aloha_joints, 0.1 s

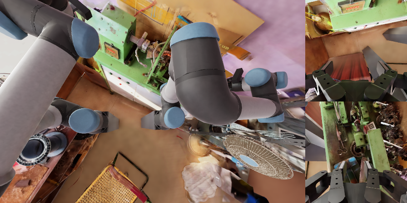R joints -269 -101 118 -88 -79 -141, 187 -534 215, 19 32 -93, 78 -62 -6, 36. L joints -203 -117 116 -90 -90 17, 332 234 318, 2 -2 -100, -65 -76 0, 85. Camera -33 26 828, 20 -21 -96, -4 -98 20
[-3.544, -2.045, 2.018, -1.569, -1.577, 0.305, 1.00, -4.694, -1.769, 2.066, -1.538, -1.379, -2.467, 0.42]

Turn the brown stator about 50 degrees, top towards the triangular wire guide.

[-3.544, -2.045, 2.018, -1.569, -1.577, 0.305, 1.00, -4.646, -1.806, 2.090, -1.370, -1.249, -2.511, 0.42]
